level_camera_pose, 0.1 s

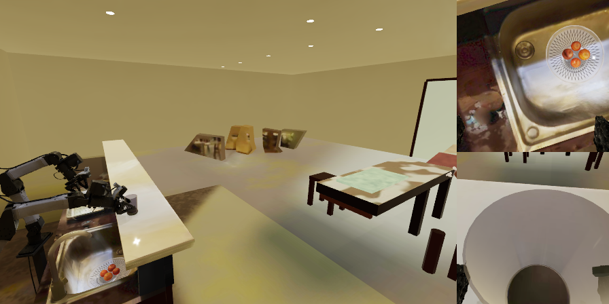R -532 555 1078, 72 40 57, 61 1 -79, 94. L -891 542 1238, 47 88 9, 20 -1 -98, 94. Camera 848, 0 24 97, 100 0 0
R367639520572540557561501421094 L277636560547588509520499402094

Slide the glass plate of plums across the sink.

R367639520572539557561501421094
